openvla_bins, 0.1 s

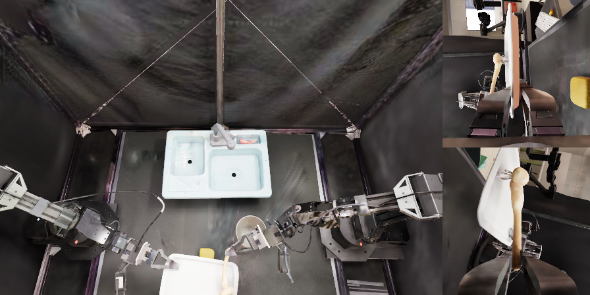R 23 292 763, -87 49 0, -10 -18 -98, 8. L -129 342 787, 92 40 3, -20 38 90, 4. Camera 1055, 1 -44 -90

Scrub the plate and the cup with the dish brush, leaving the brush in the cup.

128 128 127 128 128 128 0 128 128 128 128 128 128 0
